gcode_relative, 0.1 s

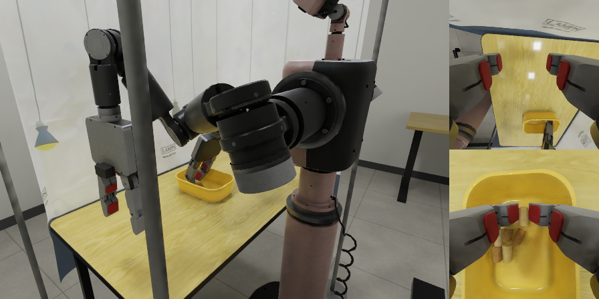R 547 -49 19, 44 4 -90, -4 -100 -7, 17. L 349 419 161, 2 -1 -100, 100 -2 2, 104. Camera -193 736 561, 55 -76 -34, -81 -59 0

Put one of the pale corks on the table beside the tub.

T1 G91 G1 X0.5 Y-0.1 Z14.9 A0.0 B0.0 C0.0 S16.3
T2 G91 G1 X0.0 Y0.0 Z0.0 A0.0 B0.0 C0.0 S106.0
